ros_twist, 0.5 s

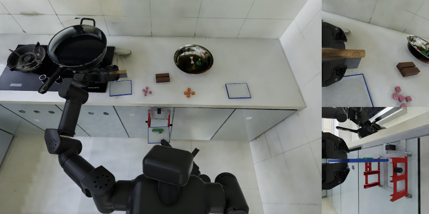R 313 22 -136, 72 69 0, 0 0 -100, 7. L 684 317 89, 65 -52 -56, -69 -10 -71, 20. Camera -13 26 961, 47 1 -88, 3 -100 0

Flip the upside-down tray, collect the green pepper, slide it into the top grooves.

right_twist: {linear: {x: 0.025, y: -0.004, z: -0.001}, angular: {x: 0.00, y: 0.00, z: 0.00}}
right_gripper: {position: 0.000}
left_twist: {linear: {x: 0.000, y: 0.000, z: 0.000}, angular: {x: 0.00, y: 0.00, z: 0.00}}
left_gripper: {position: 0.006}
